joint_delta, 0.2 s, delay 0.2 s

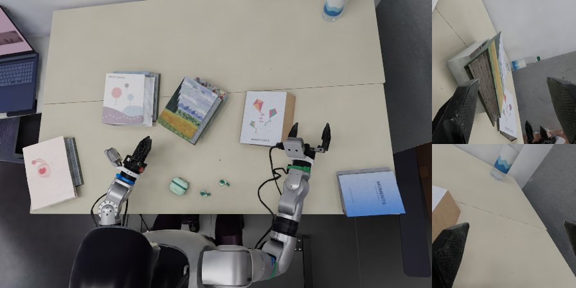R joints 0 -29 -18 2 -1 3 1, 328 -363 96, 95 -30 -9, -21 -82 53, 82. L joints 5 19 5 -23 -95 29 4, 303 109 115, 88 -46 -5, -11 -30 95, 59. Camera 134 -206 870, 19 14 -97, -1 -99 -15

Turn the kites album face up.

R571513630303308638438501 L516524542452491499515501
